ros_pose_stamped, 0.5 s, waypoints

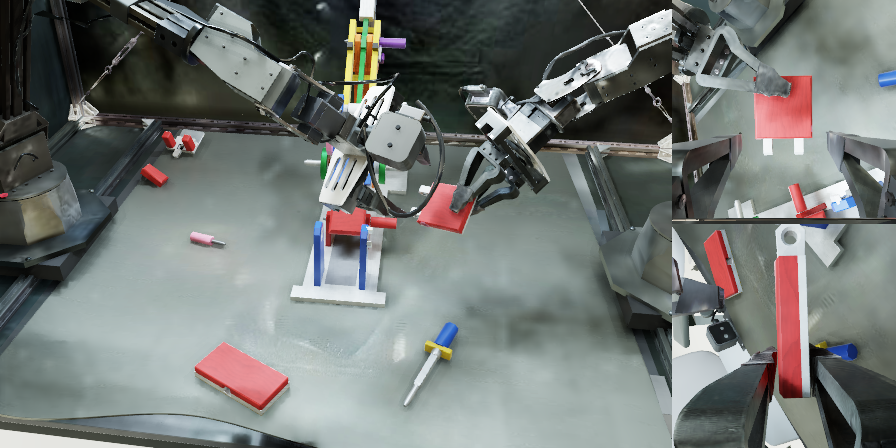R -51 -155 150, -32 68 -66, 45 -50 -74, 14. L -56 -93 181, 31 -67 -67, -69 32 -65, 66. Camera -745 -87 587, 82 11 -56, 13 -99 0
right_pose: {position: {x: -0.0513, y: -0.1549, z: 0.1505}, orientation: {x: -0.865, y: -0.287, z: 0.051, w: 0.408}}
right_gripper: {position: 0.0136}
left_pose: {position: {x: -0.0564, y: -0.0931, z: 0.1813}, orientation: {x: 0.414, y: -0.814, z: 0.407, w: 0.014}}
left_gripper: {position: 0.0655}

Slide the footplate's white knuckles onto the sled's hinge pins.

right_pose: {position: {x: -0.0511, y: -0.1549, z: 0.1503}, orientation: {x: -0.865, y: -0.289, z: 0.050, w: 0.408}}
right_gripper: {position: 0.0000}
left_pose: {position: {x: -0.0547, y: -0.1038, z: 0.1775}, orientation: {x: 0.418, y: -0.808, z: 0.414, w: 0.019}}
left_gripper: {position: 0.0668}
